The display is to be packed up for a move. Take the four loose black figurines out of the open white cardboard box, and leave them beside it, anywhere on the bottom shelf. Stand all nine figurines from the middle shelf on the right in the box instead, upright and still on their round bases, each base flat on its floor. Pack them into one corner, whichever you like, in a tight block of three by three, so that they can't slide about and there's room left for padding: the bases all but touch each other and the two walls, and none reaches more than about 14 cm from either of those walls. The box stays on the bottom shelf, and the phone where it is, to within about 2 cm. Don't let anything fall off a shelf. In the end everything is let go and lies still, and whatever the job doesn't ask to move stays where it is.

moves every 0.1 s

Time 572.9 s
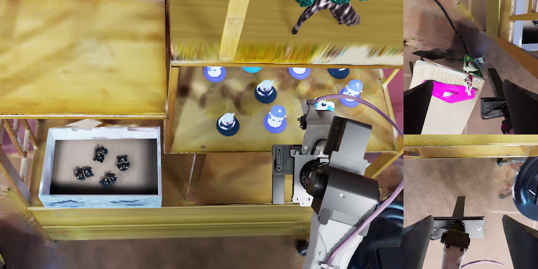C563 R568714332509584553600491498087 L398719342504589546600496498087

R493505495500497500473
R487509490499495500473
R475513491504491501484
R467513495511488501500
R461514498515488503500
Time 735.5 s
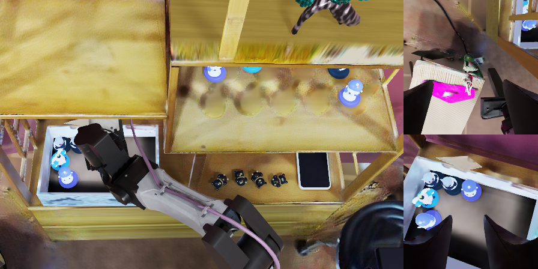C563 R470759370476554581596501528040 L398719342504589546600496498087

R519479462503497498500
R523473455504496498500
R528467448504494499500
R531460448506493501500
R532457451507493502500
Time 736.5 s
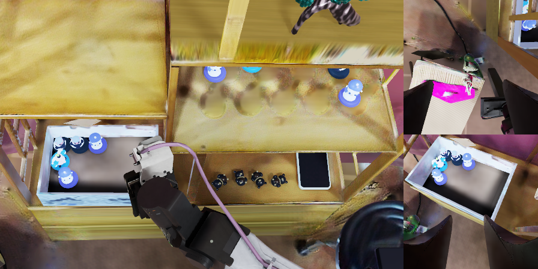C563 R495731340462543582591503540040 L398719342504589546600496498087

R536490485503489494500
R536490489502491494500
R535489492501494495500
R533487494501496496500
R532481497502499498500
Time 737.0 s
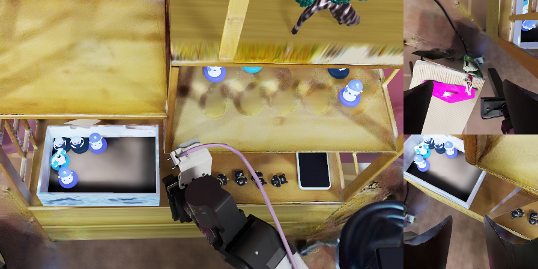C563 R512727338464546581591498541040 L398719342504589546600496498087

R533475499503501500500
R534474502502504500500
R535476503502505499500
R533478503501505499500
R534479503501506499500
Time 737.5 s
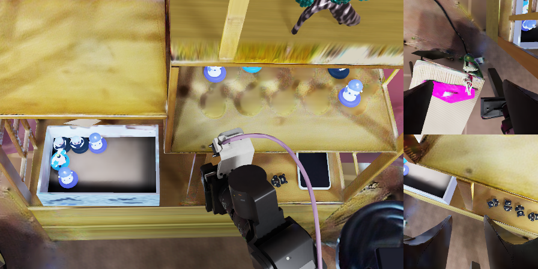C563 R530719340476547585596497528040 L398719342504589546600496498087

R534478504501507499500
R534479504501507499500
R534480506500508498500
R533482507499508498500
R533485509498508498500
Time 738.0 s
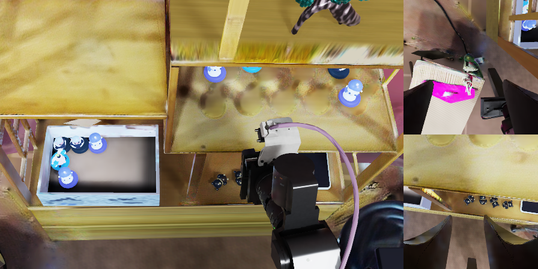C563 R548710343495547588600497508040 L398719342504589546600496498087

R533488512498508498500
R533489513498508498500
R533489514498508499500
R532491516498508499500
R531493517498508499500
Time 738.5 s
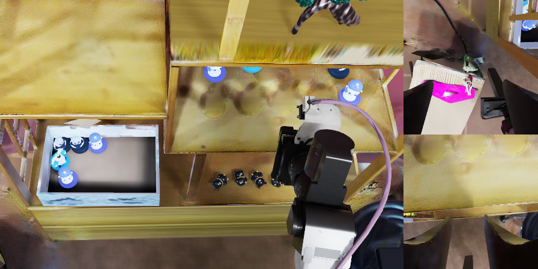C563 R564706349512551585599497488040 L398719342504589546600496498087

R531495519498509499500
R533498522497511499500
R526496518499509499500
R528497520500510499500
R532496522500513499500
